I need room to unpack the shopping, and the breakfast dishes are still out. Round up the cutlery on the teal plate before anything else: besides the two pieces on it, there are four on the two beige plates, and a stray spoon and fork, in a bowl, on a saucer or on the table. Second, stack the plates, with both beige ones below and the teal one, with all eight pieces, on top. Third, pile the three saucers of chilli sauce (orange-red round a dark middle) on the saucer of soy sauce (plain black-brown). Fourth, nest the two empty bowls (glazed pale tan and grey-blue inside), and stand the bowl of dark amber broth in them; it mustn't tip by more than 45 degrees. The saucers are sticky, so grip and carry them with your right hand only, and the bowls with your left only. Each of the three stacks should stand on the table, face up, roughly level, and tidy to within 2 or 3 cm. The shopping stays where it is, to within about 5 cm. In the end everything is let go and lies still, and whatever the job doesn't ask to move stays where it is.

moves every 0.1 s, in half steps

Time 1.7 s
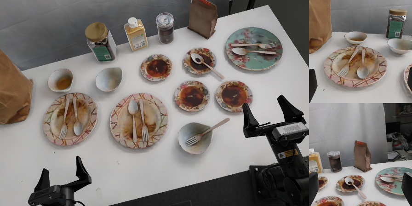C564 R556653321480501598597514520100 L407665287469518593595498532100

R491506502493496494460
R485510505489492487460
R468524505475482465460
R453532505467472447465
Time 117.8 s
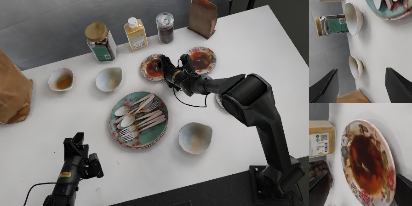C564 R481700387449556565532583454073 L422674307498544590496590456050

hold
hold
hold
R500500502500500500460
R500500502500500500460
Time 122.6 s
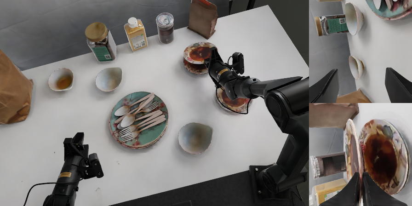C564 R528689386469551581515586451002 L422674307498544590496590456050

R501522504483500494499
R500520502491498496499
R499514504
R499512504
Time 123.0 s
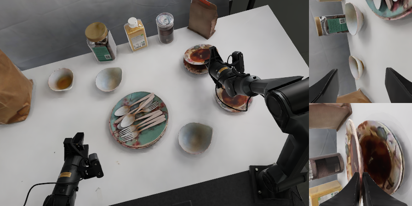C564 R528690386470555578516584448002 L422674307498544590496590456050

R497512503
R497510503
R497510503
R497510503
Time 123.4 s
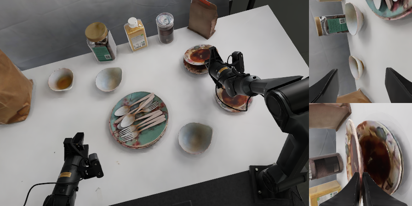C564 R528691386470555578517583448002 L422674307498544590496590456050

R497508503
R500506502
hold
hold
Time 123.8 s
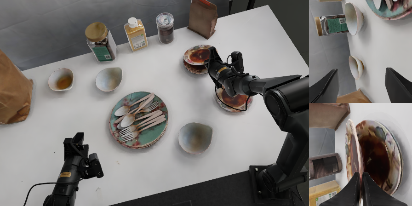C564 R528692386470555578517583447002 L422674307498544590496590456050

hold
hold
R500506502490500498537
R499512504482500496537
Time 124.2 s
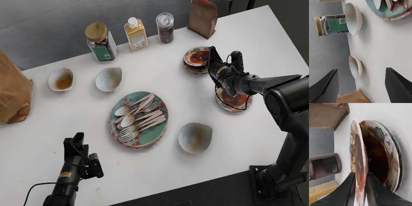C564 R528692387470557576517582446022 L422674307498544590496590456050

R498522501475500492525
R500532498470500489506
R502540490468500488500
R504542484468498488500
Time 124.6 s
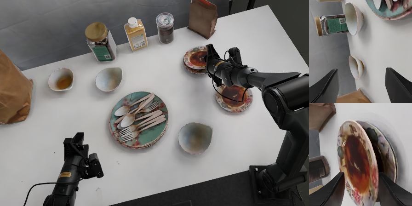C564 R528695388473569567521572434038 L422674307498544590496590456050

R506528475474498490500
R510512467481498493500
R508504467489500495500
R506496473
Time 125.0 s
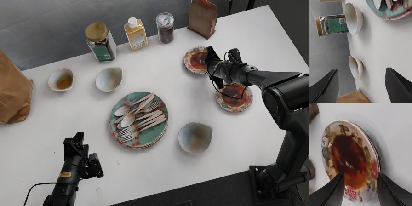C564 R529697385476576561524565428038 L422674307498544590496590456050

R508496467
R511500462
R515478454
R515454452500500500500
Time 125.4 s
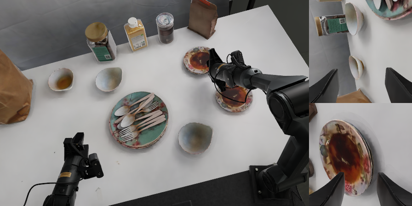C564 R530695380476576561524565428038 L422674307498544590496590456050

R530448427507512512500
R546458402513526524500
R563478375519542531500
R572488363528554531500
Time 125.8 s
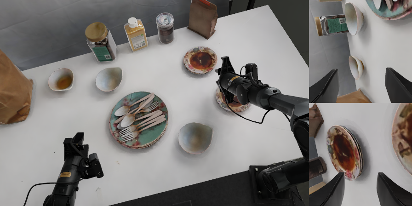C564 R538688364477568570505573431038 L422674307498544590496590456050

R578496360533552516500
R581500359534544502500
R574508380526528488500
R567516401517516479500
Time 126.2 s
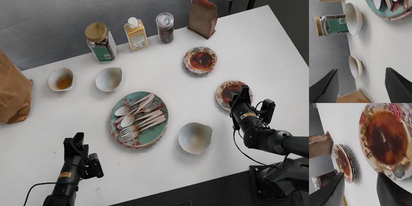C564 R548688343491554584489583445038 L422674307498544590496590456050

R547524439506508477500
R532528469497504477500
R520522486496502483500
R514518491495500488500
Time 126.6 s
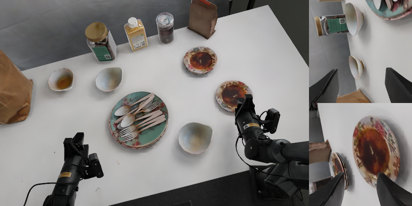C564 R551690338498553584494584446038 L422674307498544590496590456050

R510512492496500493500
R510510492497500493500
R508510492497500493500
R508510492497500493500
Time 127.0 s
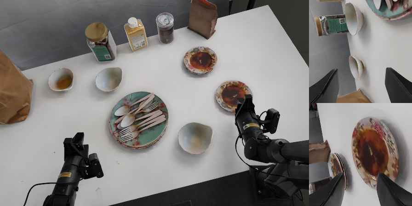C564 R551690338498554584495584446038 L422674307498544590496590456050

R510508492
R508506494
R505504495
hold
